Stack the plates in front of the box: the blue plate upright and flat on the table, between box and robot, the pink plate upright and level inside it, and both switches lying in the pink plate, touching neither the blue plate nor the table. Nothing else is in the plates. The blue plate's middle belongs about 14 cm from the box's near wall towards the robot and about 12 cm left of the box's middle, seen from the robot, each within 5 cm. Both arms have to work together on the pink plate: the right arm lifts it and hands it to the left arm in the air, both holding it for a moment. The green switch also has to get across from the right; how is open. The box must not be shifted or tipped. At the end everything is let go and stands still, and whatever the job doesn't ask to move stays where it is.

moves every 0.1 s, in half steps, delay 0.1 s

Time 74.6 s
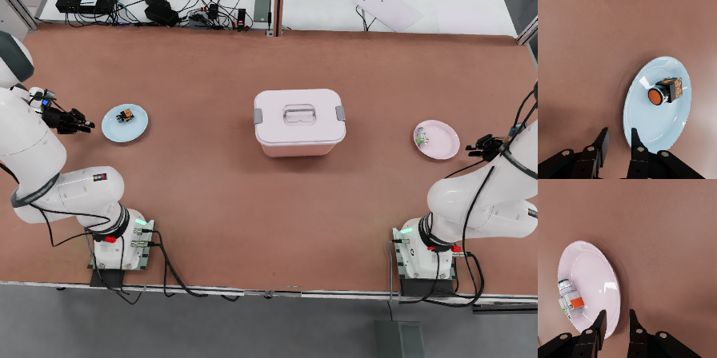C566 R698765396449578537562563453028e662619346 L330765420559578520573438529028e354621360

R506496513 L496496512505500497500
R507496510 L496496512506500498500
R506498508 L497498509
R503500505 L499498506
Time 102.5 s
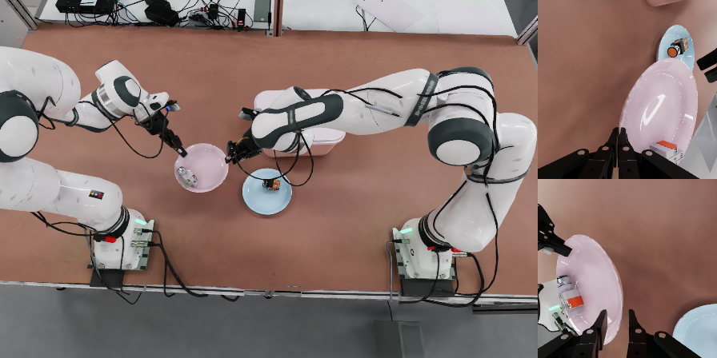C566 R472740370439577483573564525027e597625340 L430746380550577461561437452004e378608323

R558526482520464479506
R553530481520464479500
R550530481521464481507
R546530483523464480500
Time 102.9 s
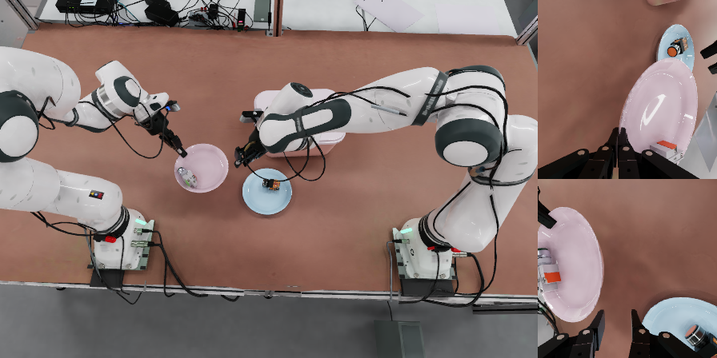C566 R480744368451584479571553545033e599624338 L430746380550577461561437452004e378608323

R546528483523462480506
R546526486523462480500
R545524488524462481506
R545524491524460481500
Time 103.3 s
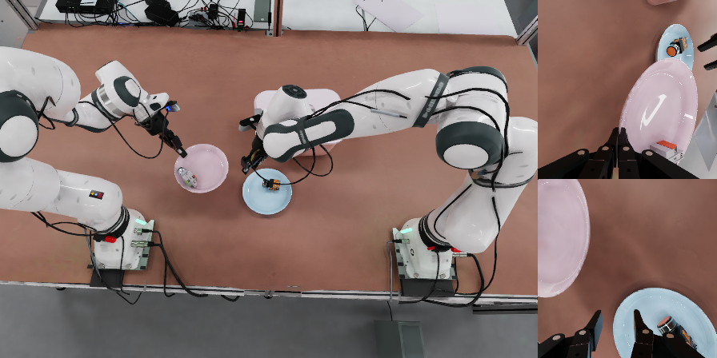C566 R486748366463590479566542563039e599623337 L430746380550577461561436453004e378608323

R546524493522460483506
R546524493522458483500
R545524496522458483506
R545524498522456483500
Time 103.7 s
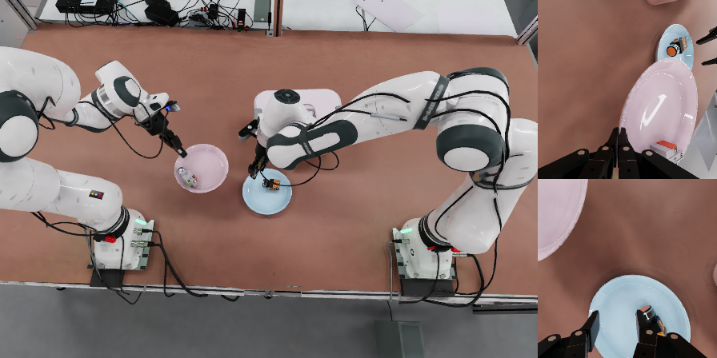C566 R494752364476595482555529578045e599623336 L430746380550577461561436453004e378608323

R543522500523456484506
R542522501523458484500
R529514500517468489500
R524512500515472490500
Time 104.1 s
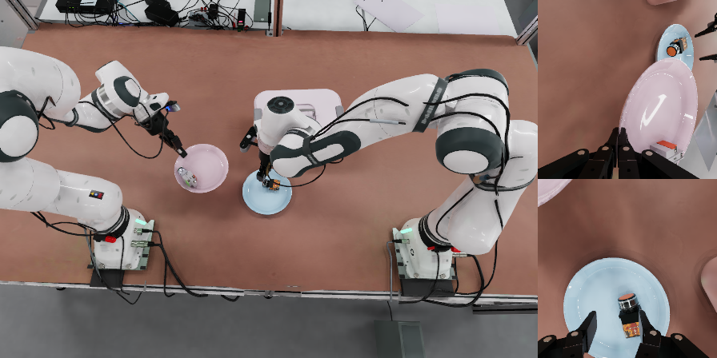C566 R501757364488599488540516590051e598623334 L430746380550577461561436453004e378608323

R521508503513472491500
R521508503514474493500
R516506502513478494500
R514506500511480495506
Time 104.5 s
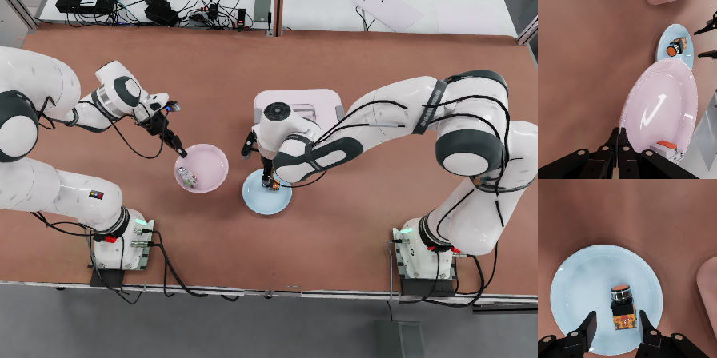C566 R505759364495600493529509595051e598623334 L430746380550577461561436452004e378608323

R513506501511480495506
R514506503511480495506
R511504502511482495500
R510502500509484496500
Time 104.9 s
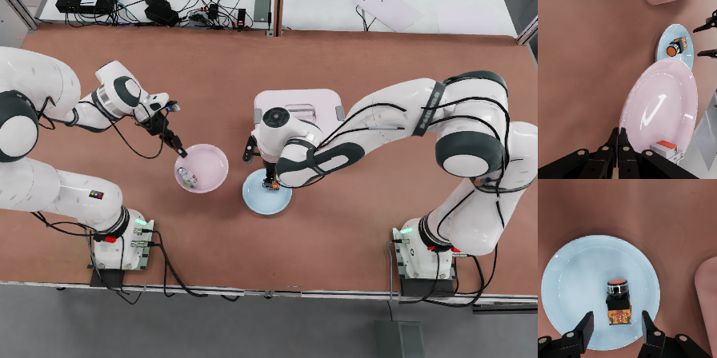C566 R507760364498600496522504598057e597623333 L430746380550577461561436452004e378608323

R506500501506488498500
R501496502504492499500
R499496503504494499500
R497494502504494499500
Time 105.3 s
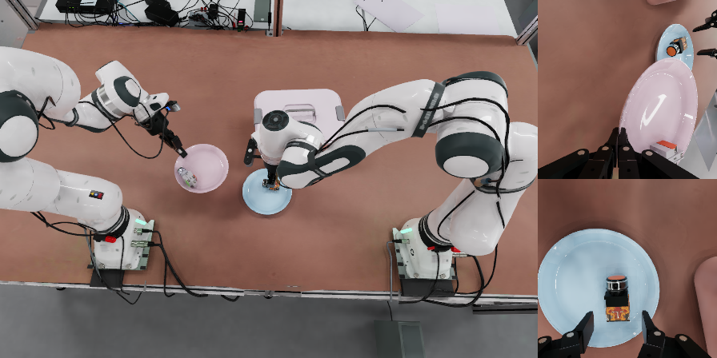C566 R508761364500600497519503598057e597623333 L430746380550577461561436452004e378608323

R497496502504494499500
R496496501503494501500
R496496501
R496496501
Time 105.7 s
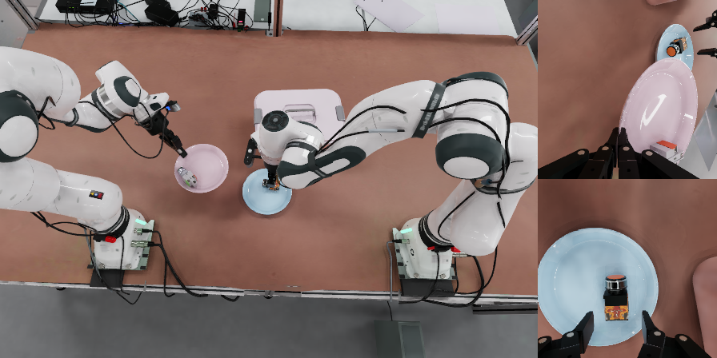C566 R508760364500600498517502598057e597623332 L430746380550577461561436452004e378608323

hold
hold
hold
hold
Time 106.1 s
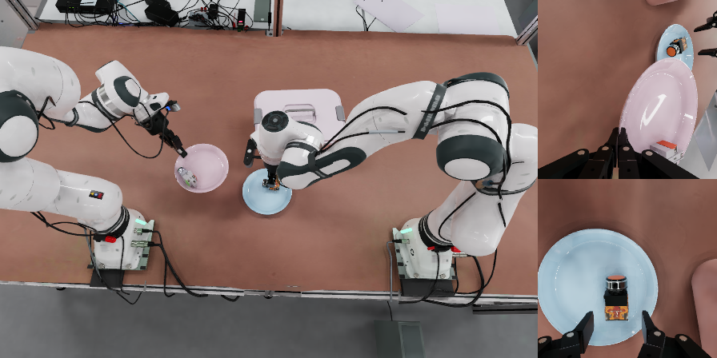C566 R508760364500600499517501599057e596623332 L430746380550577461561436452004e378608323

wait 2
R496516498
R495528496
R490556492500498500506
R484580491500498500506
R483594492501498502506
R483596497
R484578501
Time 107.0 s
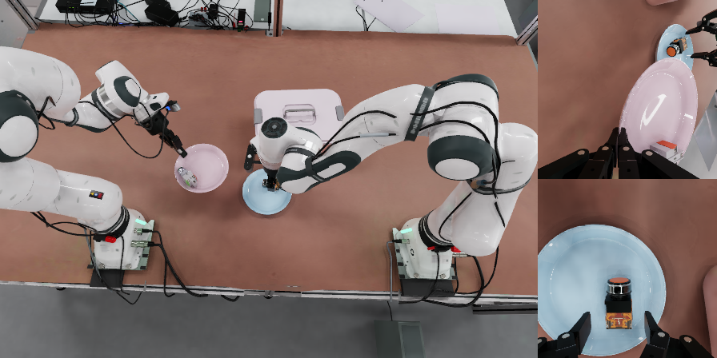C566 R508769362500600498515502599063e593626333 L430746380550577461561436452004e378608323

R485558503
R483534507
R480520506
R480514506
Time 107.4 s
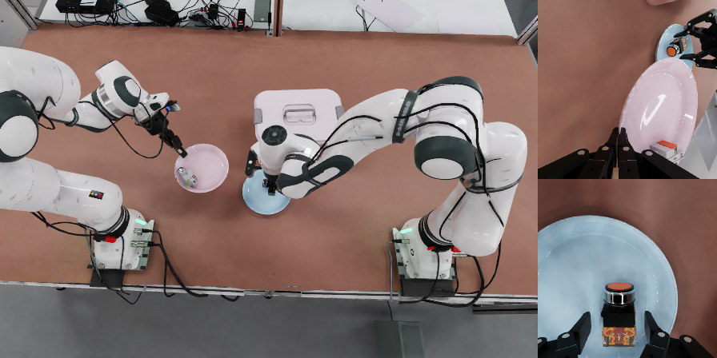C566 R508775362501600498514502599063e590628335 L430746380550577461561436452004e378608323

R482514505
R483516504501502502491
R485516506501502502491
R486516505501502502484
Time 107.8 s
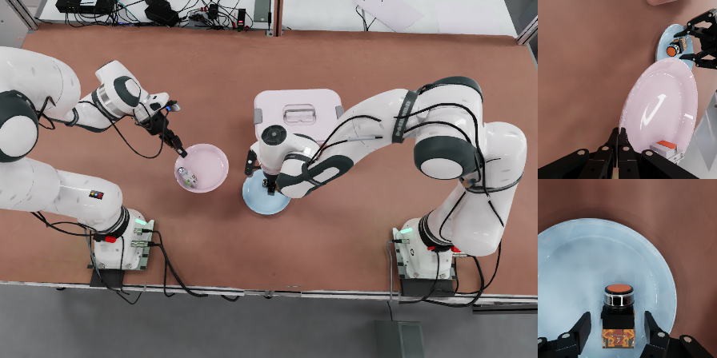C566 R508775363500600498514502599055e589629335 L430746380550577461561436452004e378608323

R488514503501504502492
R493510500500504500460
R497504499500502500460
R499498498500500500460
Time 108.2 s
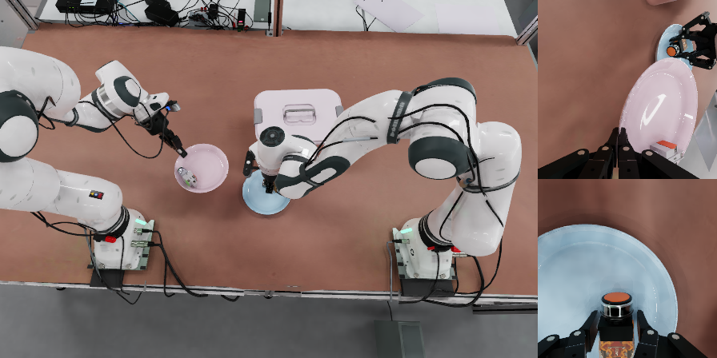C566 R506777363500600499515501599042e588630335 L430746380550577461561436452004e378608323

R502496499500500500463
R502484499500500500463
R502474499500500500463
R503444498 L507502500
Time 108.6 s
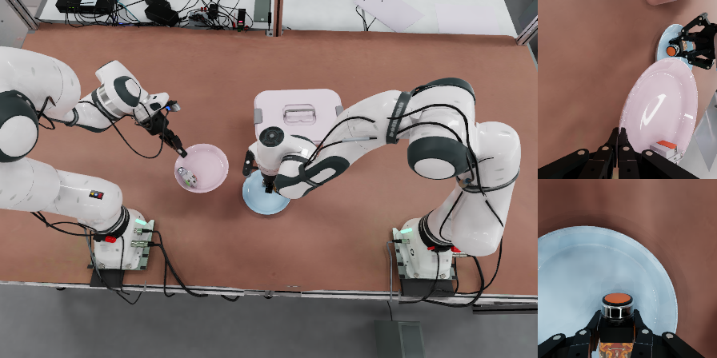C566 R505777363499600499515501599038e588630335 L430746380550577461561436452004e378608323

R507416495 L515504497498498501496
R513418494 L517504496
R523404484 L537512494497494499496
R530398477 L556520491497490499496
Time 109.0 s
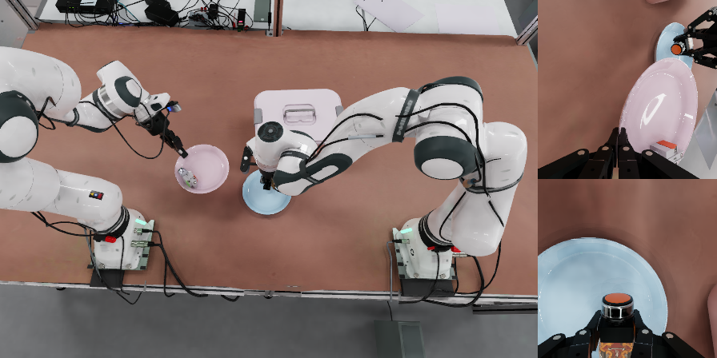C566 R504770364499600500515500599038e591628334 L431746379549577460560436452004e378608323

R534416475 L558522492499488498496
R546420468 L570534486497486499496
R556424462 L580542482497484499496
R561428458 L585546479496482501496
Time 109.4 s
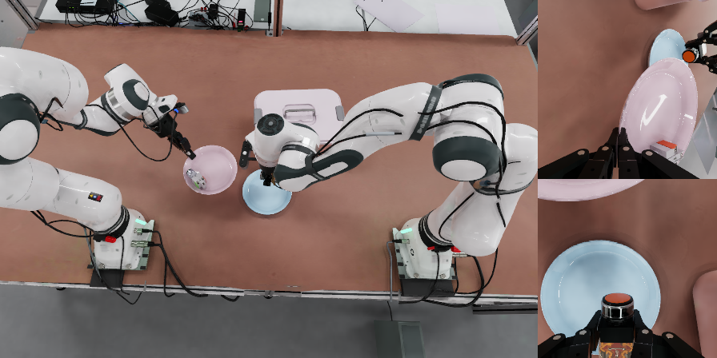C566 R504759363499600501515499599038e597623331 L439747378552576462560436453004e379609324

R562432456 L590550475497482502496
R563436454 L590550475494482502496
R562440453 L591548477494480502496
R557450459494502499490 L593548480494480502496
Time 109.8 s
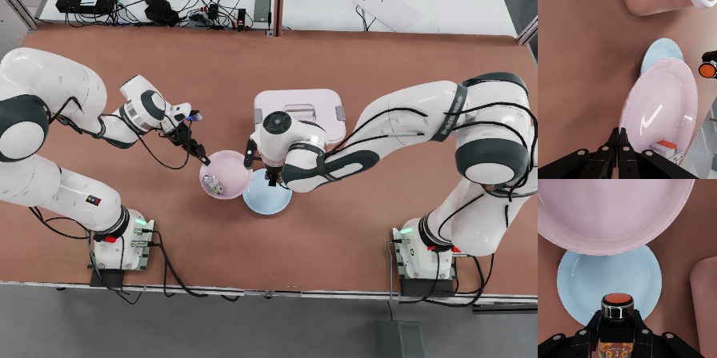C566 R509750359499600501514499599038e604618327 L453752373555576465563435458004e383609329

R550460463494502499490 L598548484496480501496
R544470468494502499490 L586544488496484501496
R537478472494502499490 L583544487496486501496
R532484476494502499490 L581546488496486501496
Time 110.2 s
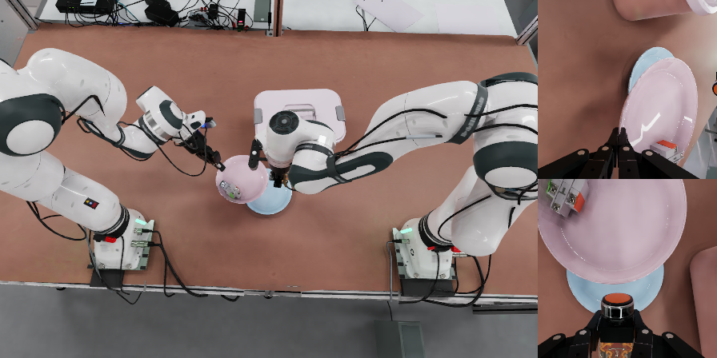C566 R512746357499600502514498599038e608615325 L466756370557575467565434463004e389611335

R529486478494502499490 L562538492497488502496
R525488480494502499490 L556538491498492501496
R525488480494502499490 L552536491498492501496
R525486480494502499490 L540530495500492500496
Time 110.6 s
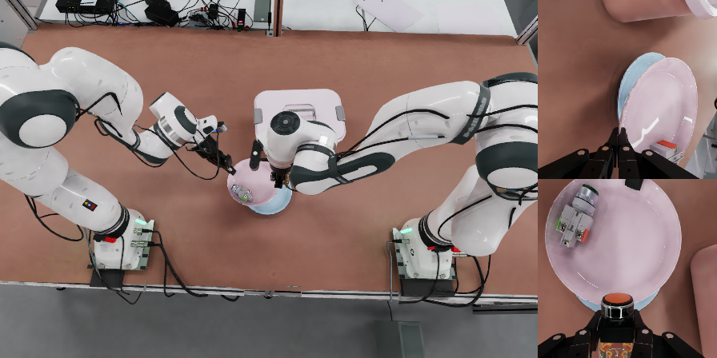C566 R513746356499600501515499599038e609615324 L474759369558575468567434465004e393612340

R523486484 L539530493500494500496
R518488490 L536530492
R511492498 L534528494
R504498502 L532528493
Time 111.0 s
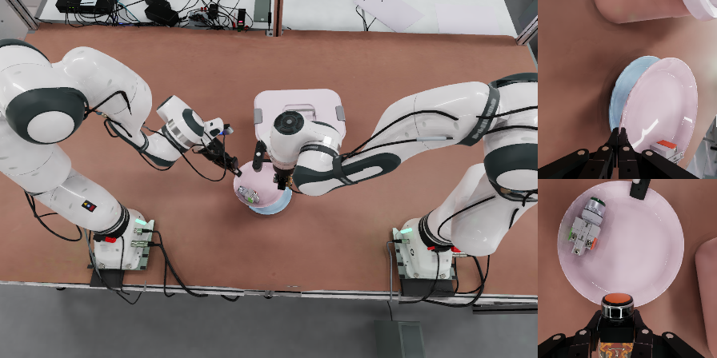C566 R516744354500600500516500599038e612614323 L479761368558575469567434466004e396614343

R499502503 L530526494
R497506502 L527526494
R494506502 L525526495
R494504502 L522524493
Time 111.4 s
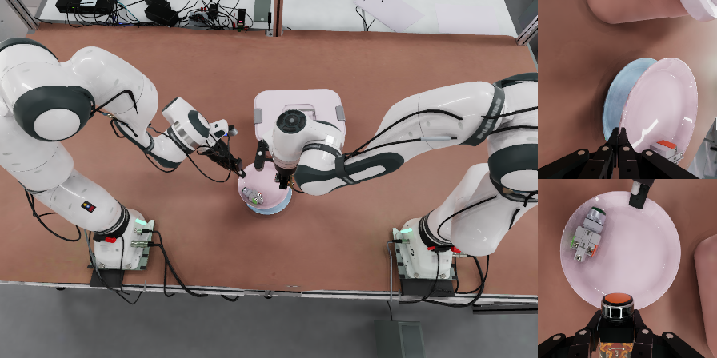C566 R517744354500600499516501599038e613613323 L482762367558575469567434466004e398615345

R494504502 L520524494
R494504502 L520522494
R494504502 L515520494
R494504502 L513520494
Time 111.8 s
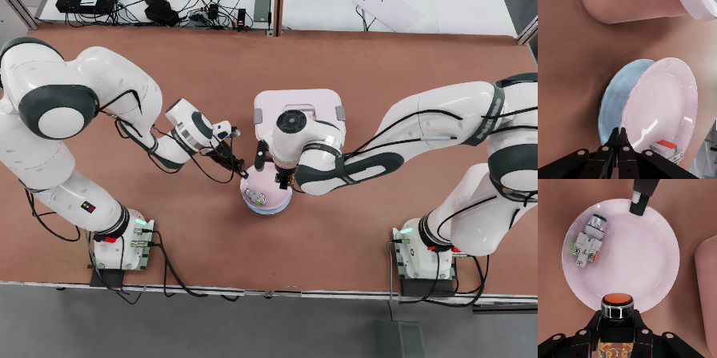C566 R517744354500600499515501599038e613613323 L484763367558575468566434466004e399616346

R494504502 L509518496
R494504502 L507518495
R494504502 L507516495
R494502502 L507516495
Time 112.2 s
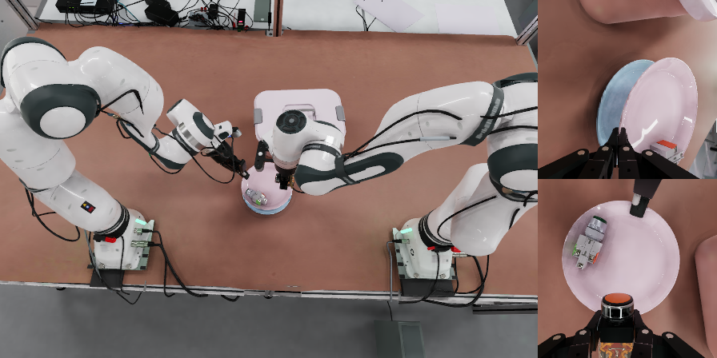C566 R517744354500600499515501599038e612613323 L484763367559575469567434466004e400616347

R494500502 L505516497
R494500502 L503512498
L503506501
hold
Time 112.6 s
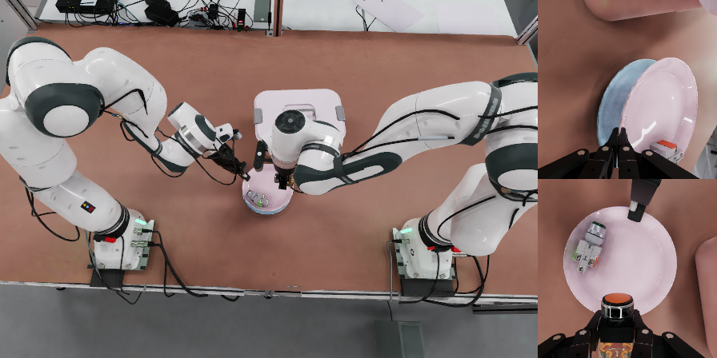C566 R516744354500600499515501599038e612614323 L485766366559575470568434467004e401617348

L499498503
L499496503
L498496501
L498496501
L498496501
L498496501
L498496501
L497496499
L497496499
L497496499
L497496499
L497496499
L499496498
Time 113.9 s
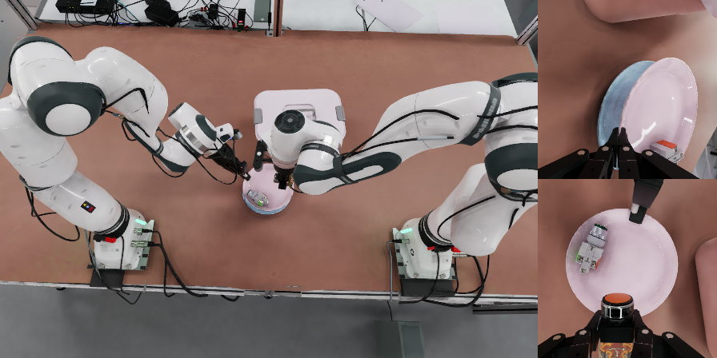C566 R516744354500600499515501599038e612614324 L485766367559575470568434467004e401617348

L499496498
L499496498
L497496499
L497496499
L496504498499500503496
L494510499502500506496
L492520498501500509496
L492530498502500511496
L492534496501500509496
L494536492498500508496
L496534491497500507496
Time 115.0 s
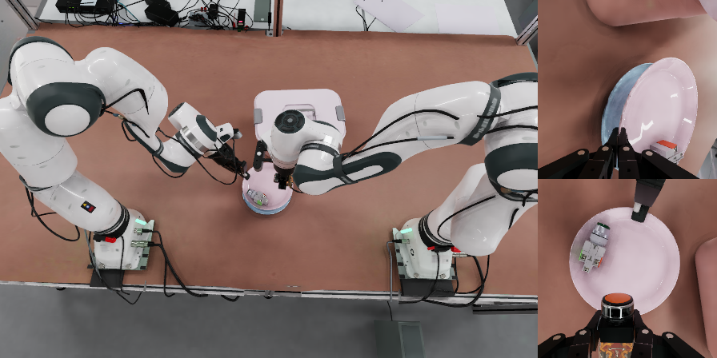C566 R516744354500600499515501599038e612614324 L485766368558577472569436466004e402617348

L499534491497500507496
L500530493499500506496
L501528494
L503526493
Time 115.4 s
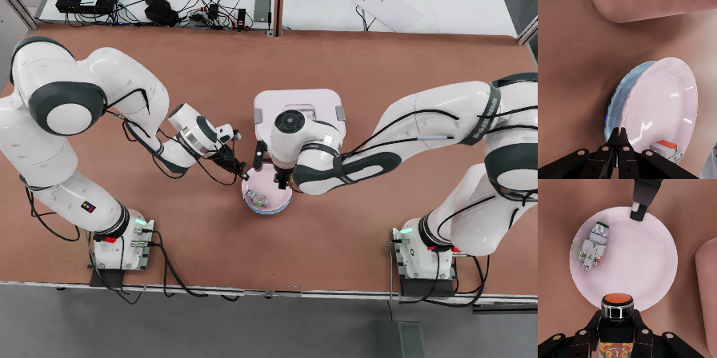C566 R516744354500600499515501599038e612614324 L484767367557577472569436466004e402618349

L503526493
L504524495
L507518500
R499508503 L509510503500500500514
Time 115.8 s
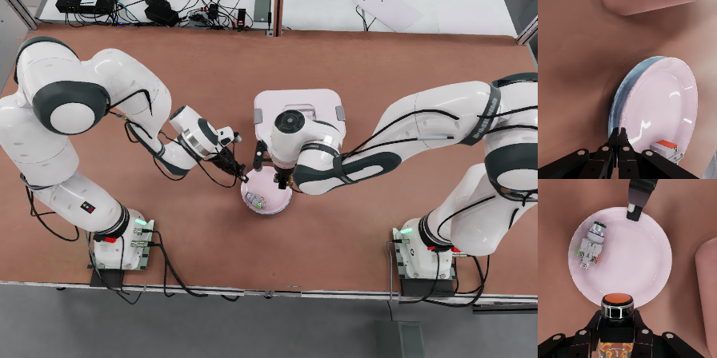C566 R516744354500600499515501599038e612614324 L483770366555578471571438466004e403619350

R495516506 L509502506
R487538516 L505494507499500498510
R479560526 L499492506
R470580535 L486484507
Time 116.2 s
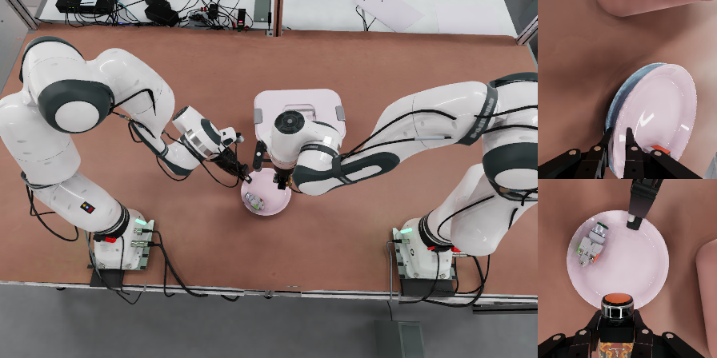C566 R515746354499600499516501599038e610615324 L485770366556578471570437466016e404619351

R464592544 L477474509
R467574540 L477470506
R468570539 L460450513498502501510
R472566536 L444428517498502501510
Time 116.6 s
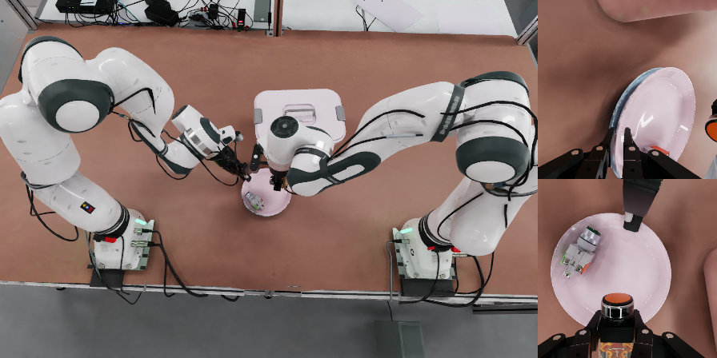C566 R511759358499600498517503599038e601620330 L485770368556578472570437467014e403618350

R477556530 L425410522498502501526
R484550526 L410402520498500501517
R487540521 L404404515499500503515
R491536518 L400408510498500504520
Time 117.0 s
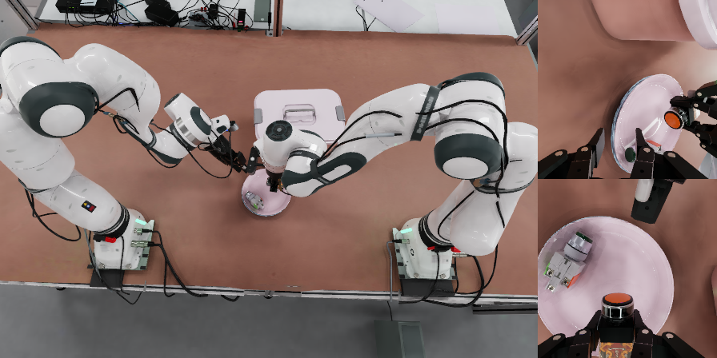C566 R510766360499600497517503599038e596623333 L480761374557577471569436466039e397615345

R492534517 L401410507499500506517
R492532517 L407420505499500506516
R494528516 L409426504499500506516
R494524516 L411430500497502507512
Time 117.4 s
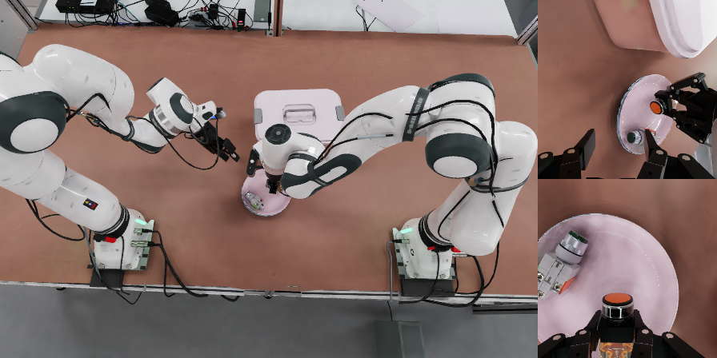C566 R509771360499600497516503599038e593626334 L471750379558577472569436466058e389610334

R494518516 L422444495497500507512
R494514516 L432456493497500507500
R494510516 L447474486498500508500
R494510516 L455486480498500508500
